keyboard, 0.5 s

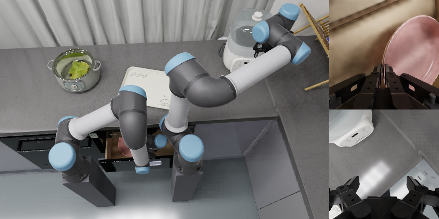R 495 905 817, 1 100 0, 76 0 -66, 85. L -125 1508 600, -37 90 23, -85 -43 30, 6. Camera 1917, 0 86 51, 100 0 0

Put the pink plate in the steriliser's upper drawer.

L> a3 f12 w3 q2 j1 x6
